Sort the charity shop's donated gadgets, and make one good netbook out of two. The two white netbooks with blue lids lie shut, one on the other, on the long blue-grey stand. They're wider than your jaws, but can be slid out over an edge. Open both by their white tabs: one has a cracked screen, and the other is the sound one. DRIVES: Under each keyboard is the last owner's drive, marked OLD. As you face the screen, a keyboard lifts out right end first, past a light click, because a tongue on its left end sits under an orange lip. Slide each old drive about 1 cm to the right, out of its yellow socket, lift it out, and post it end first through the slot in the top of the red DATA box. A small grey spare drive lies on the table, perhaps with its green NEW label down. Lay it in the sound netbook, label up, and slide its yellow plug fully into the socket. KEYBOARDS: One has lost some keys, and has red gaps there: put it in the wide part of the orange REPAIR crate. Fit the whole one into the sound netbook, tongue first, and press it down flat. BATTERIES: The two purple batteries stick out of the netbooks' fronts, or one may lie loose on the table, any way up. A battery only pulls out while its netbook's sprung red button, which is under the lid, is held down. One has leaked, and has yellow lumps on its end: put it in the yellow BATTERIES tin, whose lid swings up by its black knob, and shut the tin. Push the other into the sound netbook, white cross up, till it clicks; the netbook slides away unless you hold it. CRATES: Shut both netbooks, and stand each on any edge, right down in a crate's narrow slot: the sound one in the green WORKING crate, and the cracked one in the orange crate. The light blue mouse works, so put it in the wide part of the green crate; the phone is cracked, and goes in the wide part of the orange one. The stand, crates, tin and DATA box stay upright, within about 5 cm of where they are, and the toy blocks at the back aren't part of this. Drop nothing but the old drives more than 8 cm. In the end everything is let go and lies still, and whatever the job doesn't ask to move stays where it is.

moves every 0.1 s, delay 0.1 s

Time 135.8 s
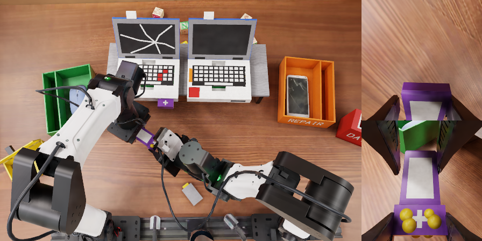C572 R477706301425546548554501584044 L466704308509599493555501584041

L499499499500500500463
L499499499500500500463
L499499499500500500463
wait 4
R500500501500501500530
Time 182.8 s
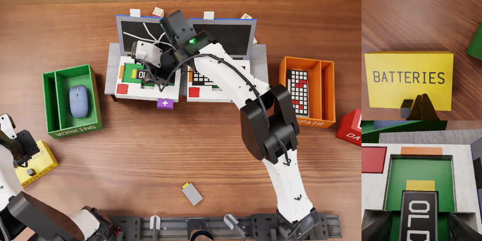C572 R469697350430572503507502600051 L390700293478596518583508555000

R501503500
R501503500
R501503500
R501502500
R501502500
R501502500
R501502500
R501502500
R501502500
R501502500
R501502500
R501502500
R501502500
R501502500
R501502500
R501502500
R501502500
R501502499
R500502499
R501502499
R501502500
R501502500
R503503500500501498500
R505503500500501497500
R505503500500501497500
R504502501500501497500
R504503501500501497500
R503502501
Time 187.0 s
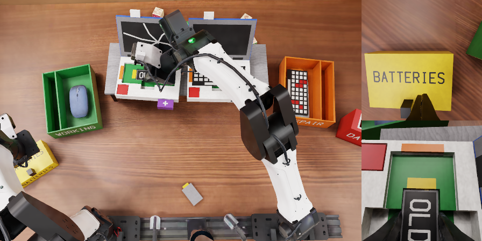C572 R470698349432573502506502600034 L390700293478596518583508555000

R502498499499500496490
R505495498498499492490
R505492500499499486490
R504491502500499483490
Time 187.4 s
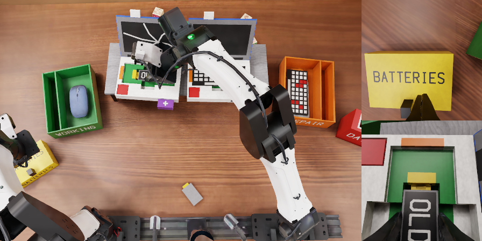C572 R472697349438578500506505600034 L390700293478596518583508555000

R499493503502499489490
R496495504504500496490
R496496503503500500490
R497496502
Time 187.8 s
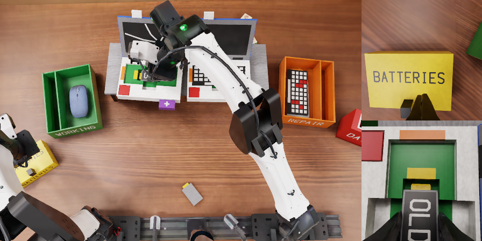C572 R473696349448586498506506600033 L390700293478596518583508555000

R497496502
R497496502
R496496502
R497496501
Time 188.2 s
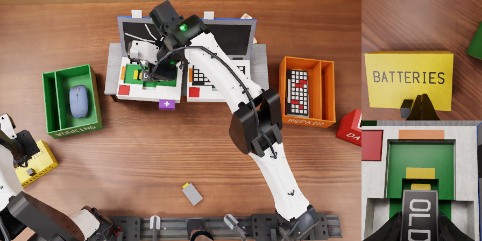C572 R473696349449586499506505600033 L390700293478596518583508555000

R497496501
R497496500
R497497500
R498497500
R498497500
R498497500
R498497500
R498497500
R499498500
R499497501
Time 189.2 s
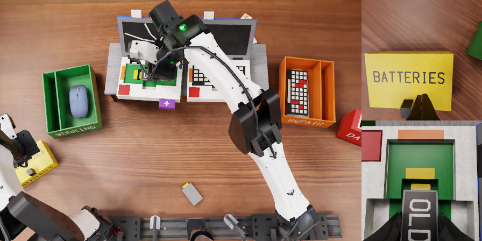C572 R473696349449586500506504600033 L390700293478596518583508555000

R499498500
R499498499
R499498499
R499498499
R499498499
R499498499
R499498499
R500491500501500501490 L513494505501506499500
R500485501503500502490 L525487510501512499500
R500482501503500502490 L527484512502514500500
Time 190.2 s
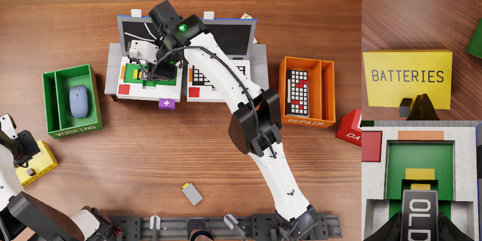C572 R473696349449586500507504600033 L392700293480596518584508553000

R500483501503500502490 L529479516504517501500
R500483501503500502490 L532478518504519500500
R500483501503500502490 L529479518504517500500
R507472499504500502490 L528476520505518500500
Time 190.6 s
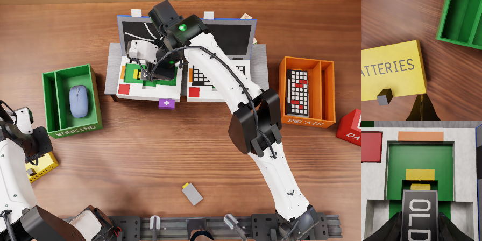C572 R473696350449586500507503600033 L402696296484597520592507538000

R515460497506501501490 L532475520505519500500
R518455496507501501490 L529477519505517500500
R530457493506502498490 L528477518505516500500
R541468489504503494490 L528478517504516499500
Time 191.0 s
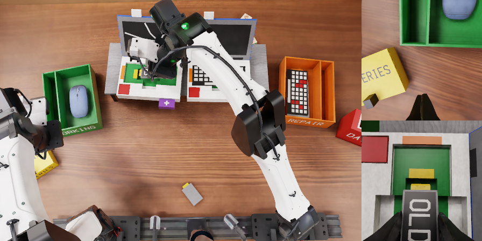C572 R474690349449586503507500600033 L412690301489596524598506521000

R551480489501504490490 L530477517504517499500
R543488493501503491490 L521481514505512499500
R543488495502503491490 L522483514505512499500
R547488490502502490490 L526483514504514499500
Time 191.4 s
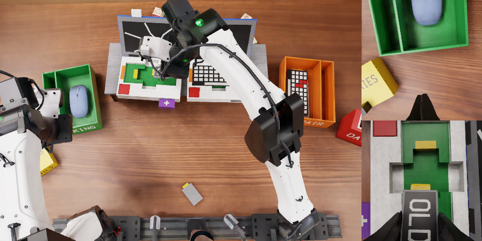C572 R485686346456589505511500599033 L419686305493596526600506506000

R553485488502503489490 L532481517504517499500
R543483493503502492490 L523484513504512498500
R543483492503502492490 L524488513504512498540
R546487489502502490490 L528491513503514498540
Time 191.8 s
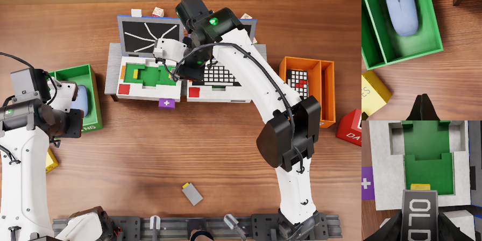C572 R496684344464593507515498599033 L427682308497596529600505492009

R553488486501503488490 L534490516503517498540
R543487491502502491490 L525492513502512498533
R544487491502502491490 L525495512501512497523
R547490487501502490490 L529496513501514497507
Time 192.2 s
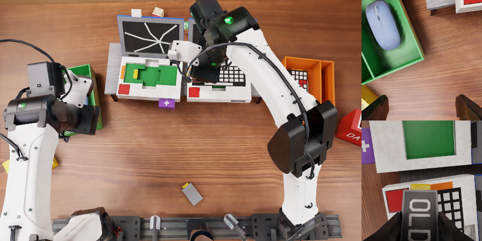C572 R507683341474596508518497598033 L436681312501595531598505479068

R554491485500502488490 L535496516501517497500
R543490488501501491490 L526496513501513498500
R543490489502501491490 L526496513502512498500
R546492485501501489490 L529496515503514498500
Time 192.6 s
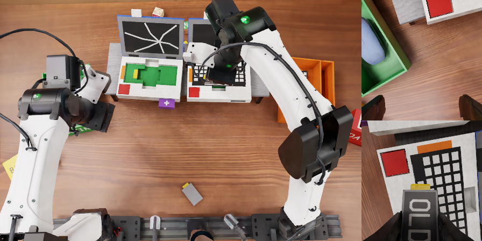C572 R519682339483598508522496598033 L444681315507595529594504466071

R554493483500502487490 L535496518503516497500
R544492487501502490490 L527496514502513497500
R544492487501502490490 L527496514502513497500
R547494484500502489490 L531495516503514497500
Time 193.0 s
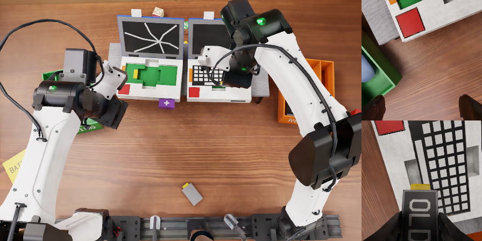C572 R530681337492599509525494597033 L452681318511595529588504453071

R554494482499502487490 L537496518503517497500
R543493485500501490490 L528496514502513497500
R543493485500501490490 L527496514502513497500
R546495483499501489490 L531496515503514497500
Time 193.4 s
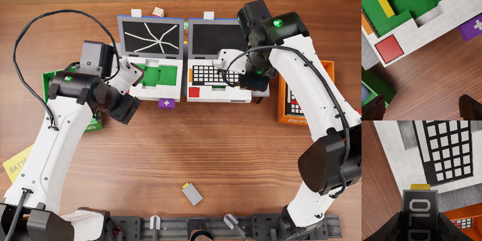C572 R542681334502600508528492596033 L461681322516595528581503442071

R553495481499502487490 L538496517503517496500
R542494483499501489490 L529497513502513497500
R542494483499501489490 L529497513502514497500
R545495481499501488490 L532497514502515497500
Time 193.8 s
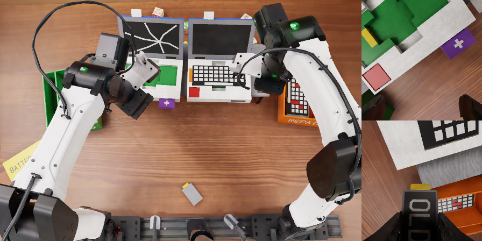C572 R553681332511599508530489595033 L469681325521594526573503432071

R554496479498502487490 L538497516502518496500
R542494483499501489490 L529498512502514496500
R542494483498501489490 L529499512502514496500
R544495481498501488490 L533499514502515496500
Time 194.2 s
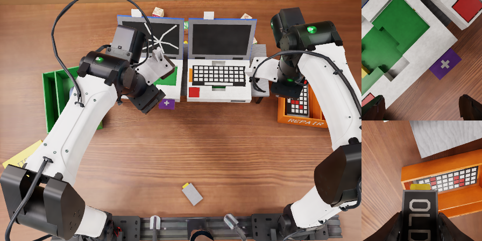C572 R565681329521598506533488594033 L477681329525594524563503423071

R552496479498502487490 L540499516502518496500
R541495482499501489490 L531500511502514496500
R540494483499500489490 L530500511502514496500
R543495482498501488490 L533500513502515496500
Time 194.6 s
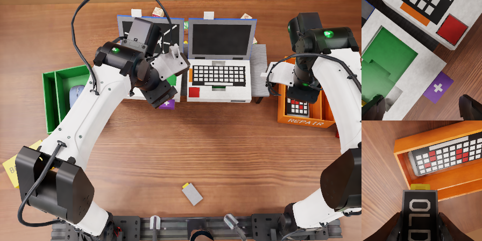C572 R577681326530595504535485592033 L486682333530593521552503415071

R551495480498502486490 L539502515502518496500
R540495482498501489490 L530503509501515496500
R540494481497500488490 L530503508500515496500
R543494481497501488490 L533502510501516496500
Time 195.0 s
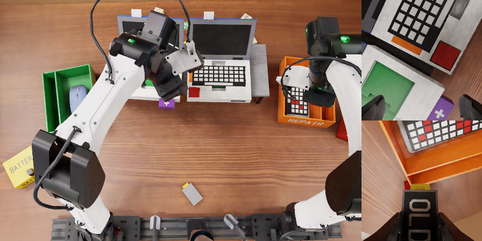C572 R588681323539592502537482591033 L494683337534592519540504409071

R550495478497502486490 L539503512501518496500
R538495480497501489490 L530505505500514497500
R538494479496500488490 L530504506500515496500
R541494479496501488490 L532503508500516496500
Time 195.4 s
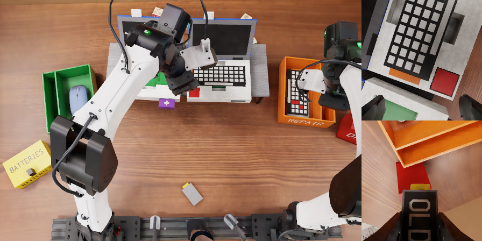C572 R600681321547588501539479590033 L503684341537592515527504404071

R548494476495502486490 L538504511501518495500
R537494478495501489490 L530506506500515496500
R531496479494500490490 L530506505500515496500
R528498480495500491490 L530503506500514496500
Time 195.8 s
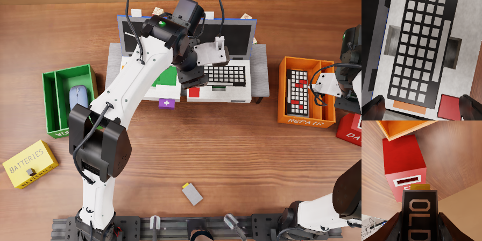C572 R612681319556583498540475588033 L511685344541591510514505401071

R528500480494501492490 L531504508500514496500
R525499479494501493490 L528506505500514497500
R520498482494500494490 L524506503500512496500
R514503483493500496490 L517504501500508497500
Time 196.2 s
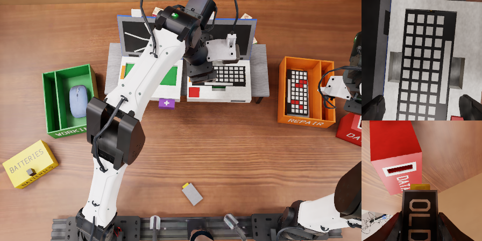C572 R619681317560580497540474588033 L519686347543590507503506400071

R510505485493499498490 L512502498499506497500
R507509486493500499490 L509501497498504497500
R507511486492500500490 L508503497498503497500
R506514487492500500490 L507504497498503498500
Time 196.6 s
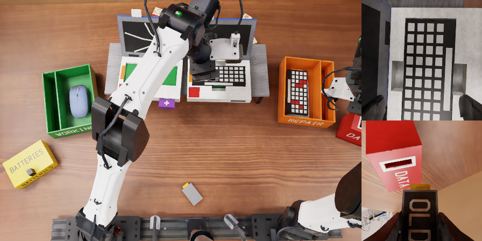C572 R621682316561579496539475588033 L520685348544590506499507400071

R506515487491500501490 L507505497498503498500
R505512487492500501490 L506504497498502498500
R505509487493500500490 L505502498
R504506488494499500490 L503500499
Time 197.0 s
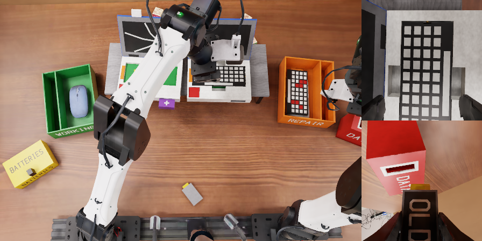C572 R622684316560580493540478589033 L522687347545589504498505400071

R504505488495499500490
R503505487495500500490
R503505487495500500490
R502503490496500500490
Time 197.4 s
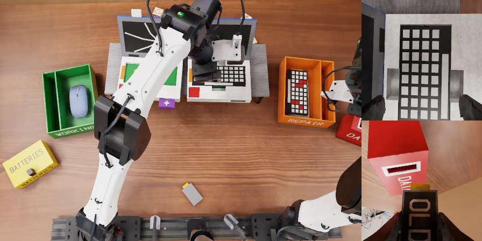C572 R622685315560580492540479589033 L522687347546589503497505400071

R502500493497500499490
R501499495
R501499496
R501498498
